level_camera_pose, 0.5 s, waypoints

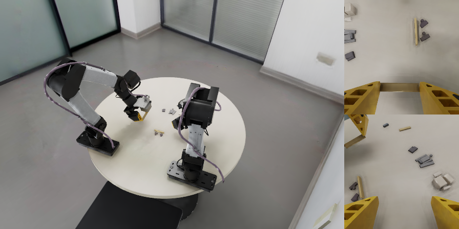R 39 824 807, -60 57 56, 72 10 68, 67. L -141 817 830, 52 85 -8, -40 16 -90, 50. Camera 877, 0 70 71, 100 0 0
R510706452440557556572510568067 L465704457552585492460516410050

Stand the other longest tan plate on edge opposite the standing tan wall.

R510701452426550546553501585067 L471702453534594495429522433046
